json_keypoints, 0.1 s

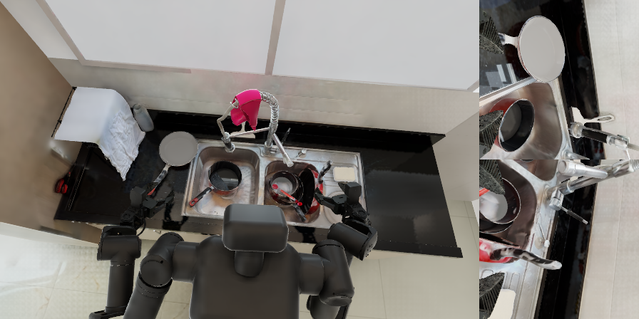R 373 -326 195, 77 24 -59, 27 -96 -3, 95. L 310 361 162, 80 -27 -53, -32 -95 0, 72. Camera -28 30 1258, 41 2 -91, 8 -100 2
{"right": {"points": [280.0, -354.8, 265.8, 357.0, -271.3, 196.8, 388.4, -381.4, 193.6]}, "left": {"points": [213.9, 394.4, 225.8, 295.4, 318.0, 162.4, 325.1, 404.9, 162.3]}}

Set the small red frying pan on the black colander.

{"left": {"points": [233.3, 414.6, 202.4, 315.2, 337.1, 141.0, 345.6, 423.2, 140.6]}}
